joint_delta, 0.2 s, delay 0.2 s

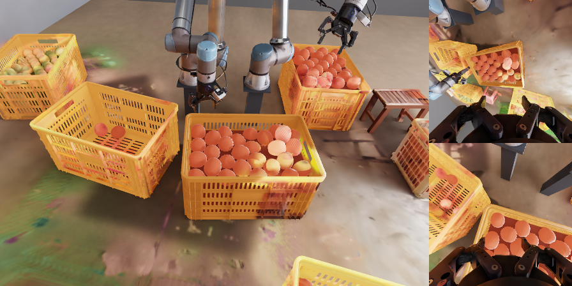R joints 89 -86 117 -117 -91 -21, 453 -79 425, -4 -2 -100, -36 93 0, 88. L joints 124 -106 103 -102 -127 36, 369 419 713, 51 -39 -77, 20 92 -34, 87. Camera 1460 4 1199, -72 -2 -70, -6 100 3

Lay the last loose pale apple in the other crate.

R693575414498516878499
